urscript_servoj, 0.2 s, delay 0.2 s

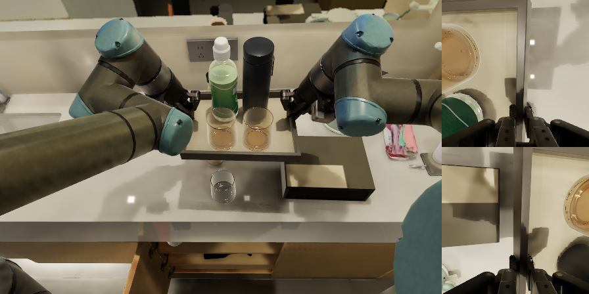R joints 85 -87 120 -138 -75 -1, 524 -148 261, 26 25 -93, -1 97 25, 14. L joints 60 -84 119 -146 -97 -30, 528 127 261, 25 -26 -93, 4 96 -26, 13. Camera 2 2 864, 57 5 -82, 2 -100 -4
servoj([1.4855, -1.5223, 2.0975, -2.4020, -1.3061, -0.0136]) # right
rq_move(216) # right
servoj([1.0527, -1.4741, 2.0800, -2.5438, -1.6878, -0.5158]) # left
rq_move(217) # left

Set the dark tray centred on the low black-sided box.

servoj([1.4290, -1.5189, 2.1310, -2.4201, -1.2901, -0.0706]) # right
rq_move(254) # right
servoj([1.0034, -1.4357, 2.0818, -2.5858, -1.6701, -0.5600]) # left
rq_move(254) # left
